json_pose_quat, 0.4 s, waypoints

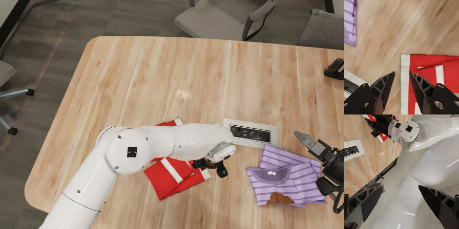R 425 -337 422, 63 73 -25, -29 52 81, 82. L 406 -128 72, 0 0 -100, -61 79 0, 34. Camera 90 -53 1054, 45 10 -89, 21 -98 0
{"right": {"position": [0.425, -0.337, 0.422], "rotation": [0.371, 0.048, 0.789, 0.488], "gripper": 0.082}, "left": {"position": [0.406, -0.128, 0.072], "rotation": [0.002, -0.322, 0.947, -0.001], "gripper": 0.034}}

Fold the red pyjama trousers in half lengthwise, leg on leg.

{"right": {"position": [0.425, -0.338, 0.422], "rotation": [0.370, 0.048, 0.788, 0.489]}, "left": {"position": [0.405, -0.131, 0.024], "rotation": [-0.001, -0.313, 0.950, -0.003]}}
